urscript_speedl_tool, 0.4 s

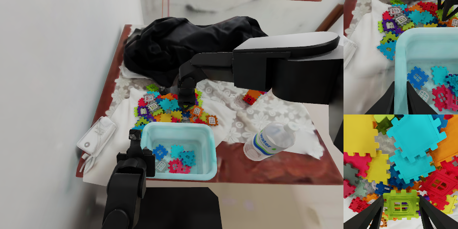R 64 559 375, 2 100 -3, -3 3 100, 52. L -89 489 146, 3 71 70, 100 0 -4, 16. Base. Camera 609, 1 87 50, 100 -1 0

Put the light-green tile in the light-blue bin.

speedl(in_tool([-0.001, -0.009, -0.113, -0.04, 0.03, 0.00]), a=5) # right
rq_move(135) # right
speedl(in_tool([0.000, 0.000, 0.000, 0.00, 0.00, 0.00]), a=5) # left
rq_move(227) # left
set_base([0.000, 0.000, 0.000])
